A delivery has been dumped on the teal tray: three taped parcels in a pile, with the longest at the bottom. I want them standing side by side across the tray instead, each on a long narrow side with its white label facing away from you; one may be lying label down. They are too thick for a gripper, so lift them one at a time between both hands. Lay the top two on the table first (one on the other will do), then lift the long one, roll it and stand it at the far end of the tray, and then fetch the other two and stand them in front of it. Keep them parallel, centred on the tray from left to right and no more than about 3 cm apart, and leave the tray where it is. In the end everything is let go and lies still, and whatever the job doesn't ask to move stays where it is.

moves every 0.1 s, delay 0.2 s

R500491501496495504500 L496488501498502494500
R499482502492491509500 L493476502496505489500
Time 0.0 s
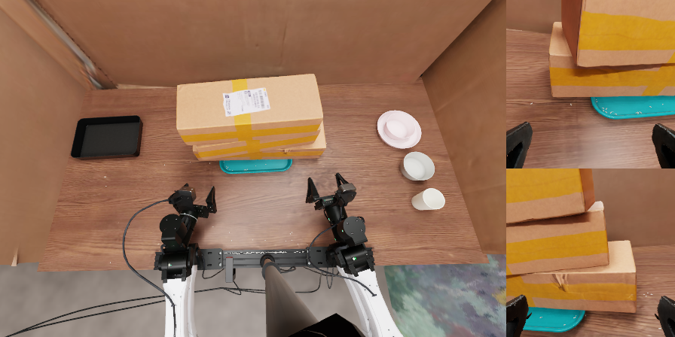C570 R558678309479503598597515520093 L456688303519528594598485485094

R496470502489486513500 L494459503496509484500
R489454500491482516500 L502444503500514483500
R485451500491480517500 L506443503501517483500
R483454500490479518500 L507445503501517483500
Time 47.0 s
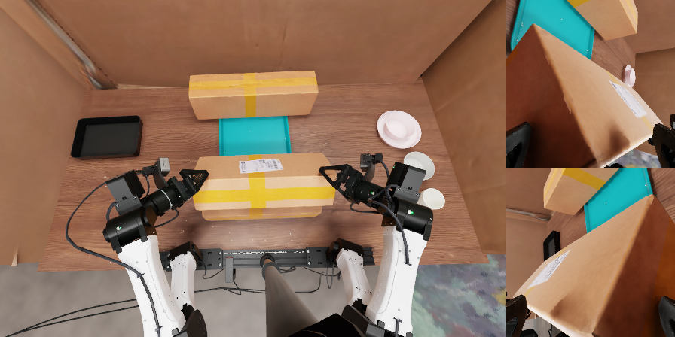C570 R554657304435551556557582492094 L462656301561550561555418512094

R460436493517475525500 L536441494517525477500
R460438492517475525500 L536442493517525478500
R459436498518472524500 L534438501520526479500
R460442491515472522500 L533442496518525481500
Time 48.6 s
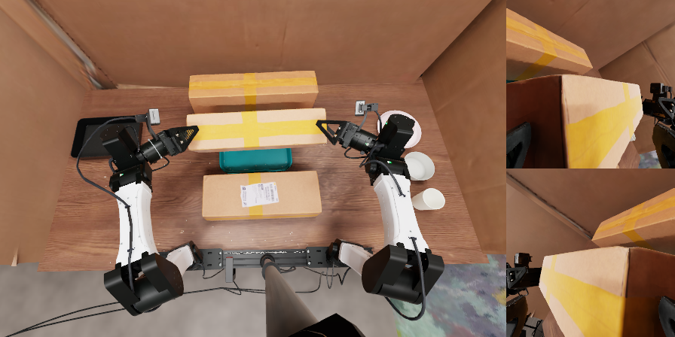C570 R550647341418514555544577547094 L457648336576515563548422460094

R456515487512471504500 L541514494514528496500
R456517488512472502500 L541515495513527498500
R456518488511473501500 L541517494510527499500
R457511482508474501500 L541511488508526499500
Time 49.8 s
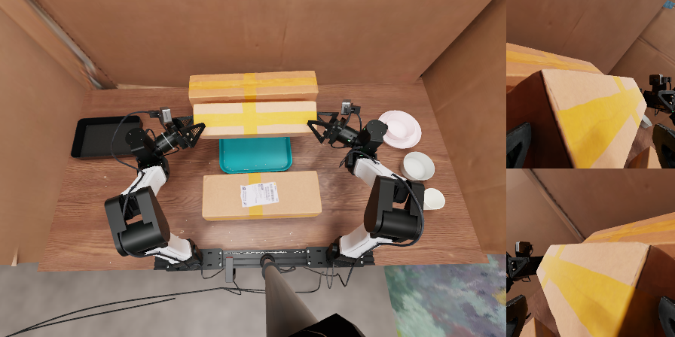C570 R549666356415499552542558570094 L456665353579499561550443435094

R455496480508476498500 L543502483506524502500
R455493480509476498500 L543500483506523502500
R455489478509476498500 L543497481505523502500
R455486477508476498500 L543495480504523502500
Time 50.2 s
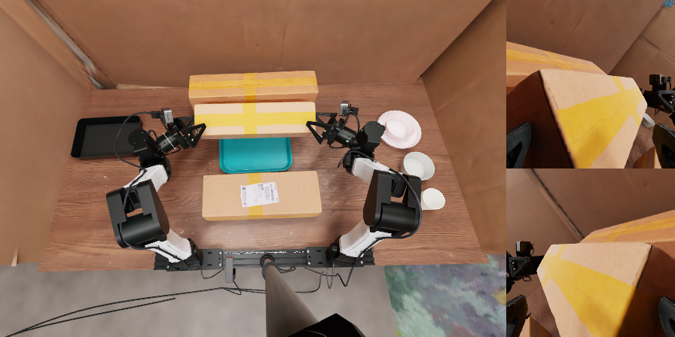C570 R549670358415498552542556571094 L456668354579497561550445433094

R455484477508476498500 L543494480504523502500
R455484477508477498500 L543494480504523502500
R455484477508477498500 L543494480504523502500
R455484477508476498500 L543494480504523502500
R455484476508476498500 L543494480504523502500
R455484476508477498500 L543494480504523502500
R454494474506475498500 L545504478502525501500
R452504471504474498500 L547514476500526501500
R453513472501475499500 L545523476498525500500
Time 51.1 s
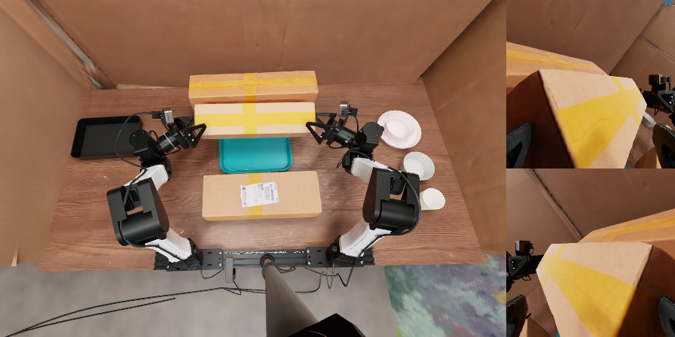C570 R549670358415498552542556571094 L456668354579497561550445433094

R454519473500476499500 L544526476497525500500
R452518477501475499500 L547522482499526500500
R449514482503474499500 L549516487502527501500
R449509490506474499500 L549510494505526501500
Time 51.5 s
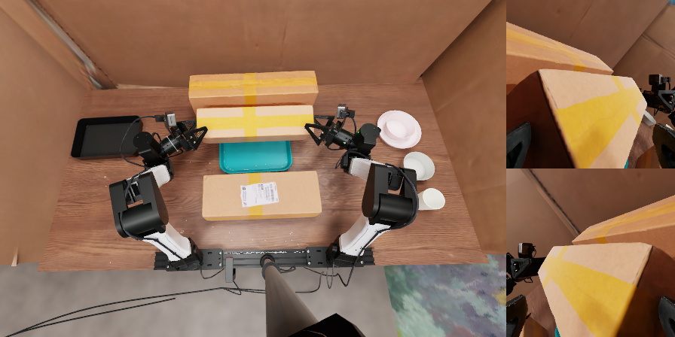C570 R549676359415499552541560569094 L456676355579499561548440436094

R449510496505475500500 L549509499505526501500
R449512498504476500500 L548511502504525500500
R450513498502477500500 L547512503503524500500
R456512499501481500500 L541510504502520500500
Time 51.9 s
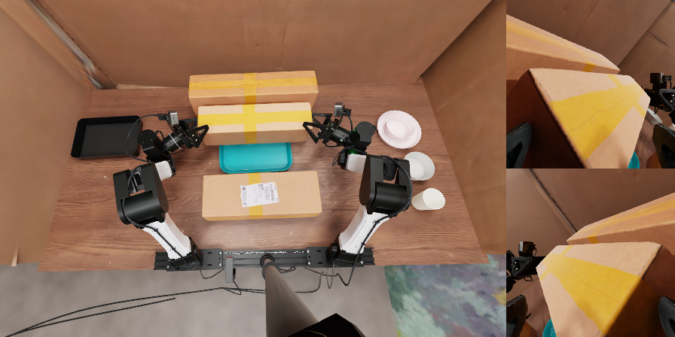C570 R549680366414497551542555573094 L455681362580498560549443434094

R462510501501484500500 L535508505502516500500
R475508504501490501500 L522504505503510499500
R488506507501496501500 L509503507502504499500
R494505507499499501500 L503501508500501499500
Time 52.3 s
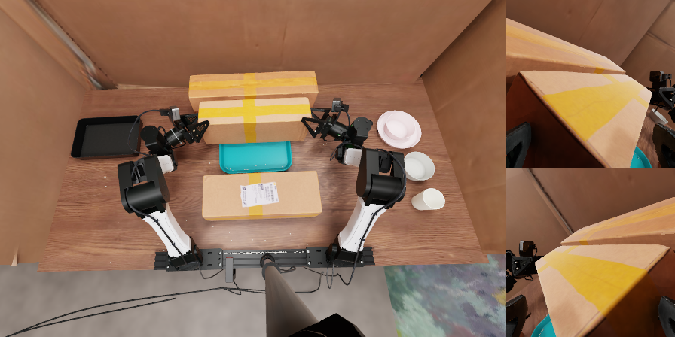C570 R549682371414496551541552575094 L455683367580496560549447431094

R507502507499500501500 L490498506
R521499507 L477496505501500500500
R526499494495500501500 L474495492497500500500
R530497482491502501500 L473497480491499499500
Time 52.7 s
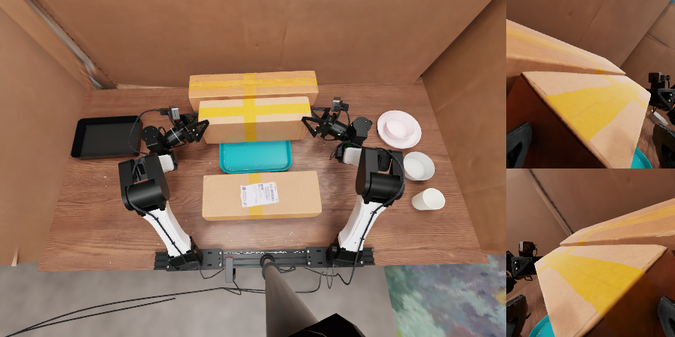C570 R550682371414496551541553574094 L453682367580495559548445431094

R518495481492501500500 L485494479494500500500
R507488472494500499500 L498485471498500502500
R502487465493500498500 L504487465495500502500
R502490466494501498500 L504491466494500502500
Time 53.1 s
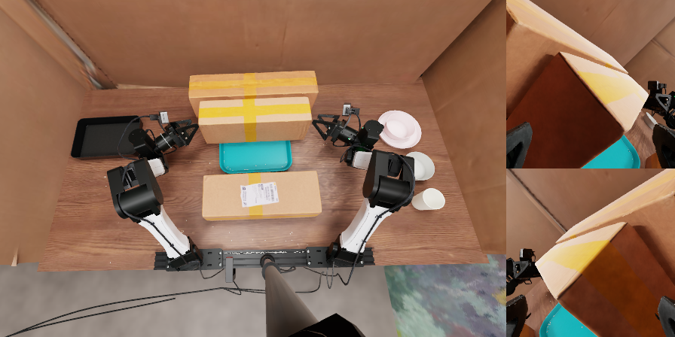C570 R559685366416502554542566562094 L446684361578501562547433443094

R504489466496502497500 L502490467496499504500
R504493463493502497500 L502492464495498504500
R504494467495501497500 L502492469497498505500
R504491468497501496500 L500492469498498506500
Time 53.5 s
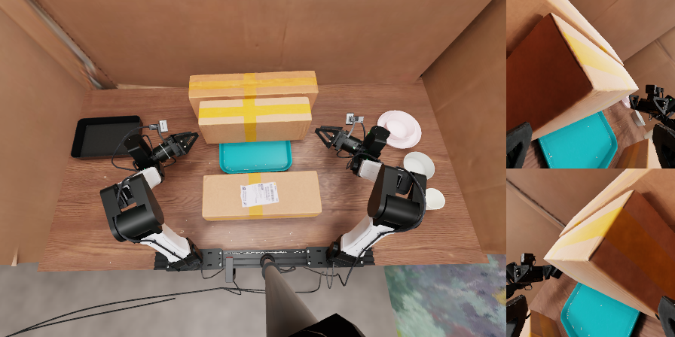C570 R560685354417510555542576549094 L447685349578510562544421457094

R504494465494502496500 L500496467495498506500
R503494468496501496500 L500497471497498506500
R505494470498501494500 L499496472498498508500
R506498467495502494500 L500499468494498507500
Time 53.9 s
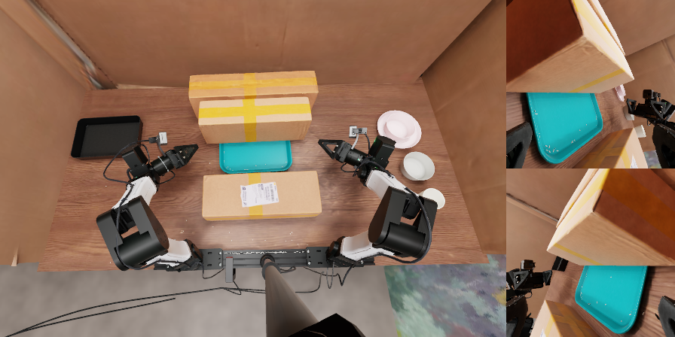C570 R562685340419521556543585530094 L448685335576520562544414474094

R506498472497501494500 L499499473496498507500
R506499472498501492500 L498500473497498509500
R507502469495501492500 L499504469493498507500
R507500476498501492500 L499505473495498507500
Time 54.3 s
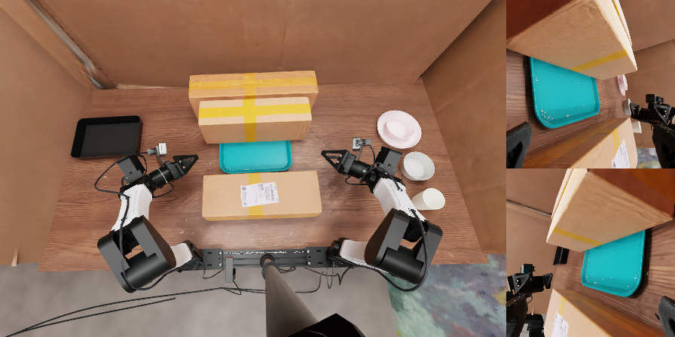C570 R563686328421530553542590513094 L449685324574529561545411489094

R507503477499501489500 L500508474495498509500
R505509473496502489500 L501512469492497509500
R505510475496503489500 L501512472492497508500
R504516473494502489500 L500516473493498509500
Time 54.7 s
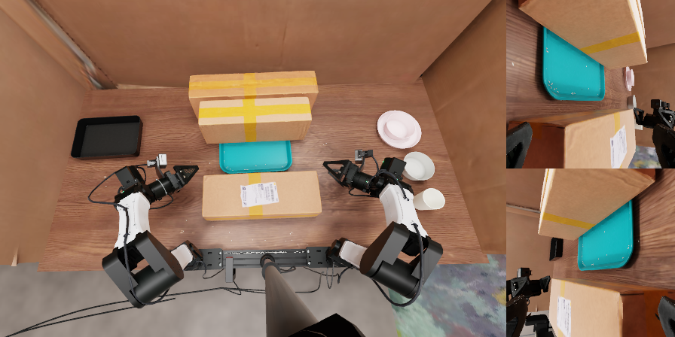C570 R564687318423538552545589502094 L449687314571538559547412501094

R502520471492502491500 L501519471491498509500
R502522471492501491500 L502521470491499508500
R502515482496500492500 L500514481495500507500
R502513486497499493500 L499513486496501507500
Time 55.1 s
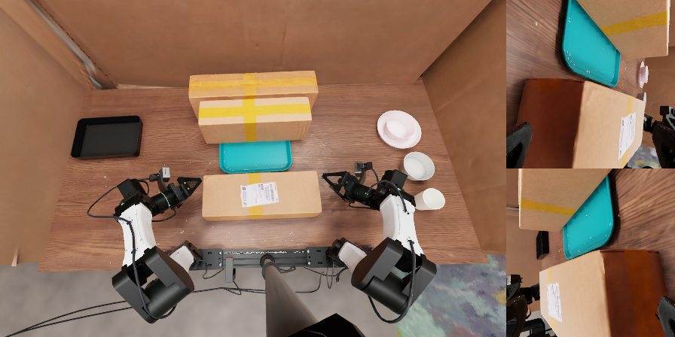C570 R564693306429550550551585488094 L451693302566551555551416516094

R501512486497499494500 L500512486497501506500
R501513485496499495500 L501512485496501505500
R501511488497498495500 L500510487497501504500
R501509490498498495500 L500508490498502504500
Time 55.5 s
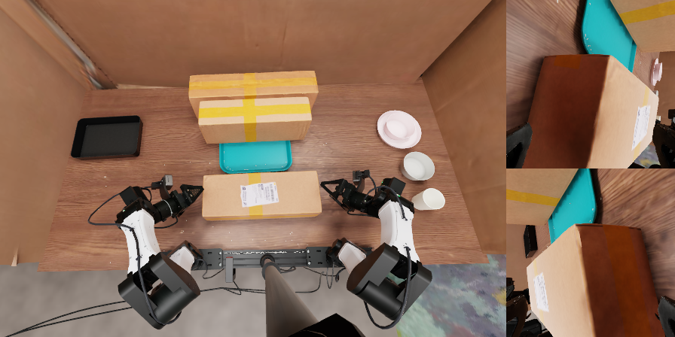C570 R564697301431556547555582483094 L451697297563557552554419522094

R501507492499498496500 L500507492499502503500
R501506493499499496500 L500506493499502503500
R501506493499499497500 L500505493499501503500
R500506493499499497500 L500505493499501503500
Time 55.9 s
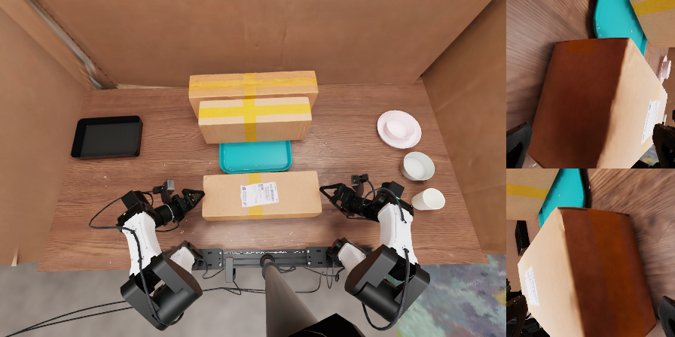C570 R564699298432559545557580480094 L452699294563560550556421525094

R500505494499499497500 L501504494
R501503496 L500503496
R501502498 L500501498
hold
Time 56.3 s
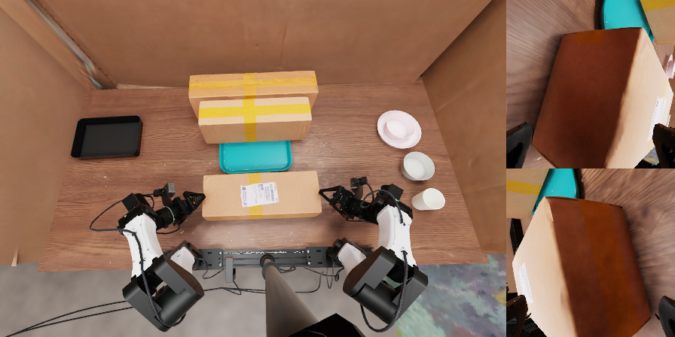C570 R564701296434561543558579478094 L452701292562562549557422527094

hold
hold
hold
R487500500501497502500 L513500500501503498500
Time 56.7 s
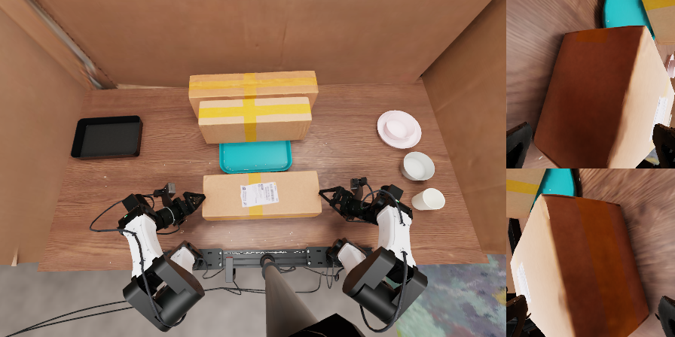C570 R564701296434561543558578478094 L452701292561562549557423527094

R473500499501495505500 L527500500501505495500
R466499499500496505500 L534499500500504494500
R464497499499499507500 L533496503499501493500
R467493493493500513500 L531493496495499487500
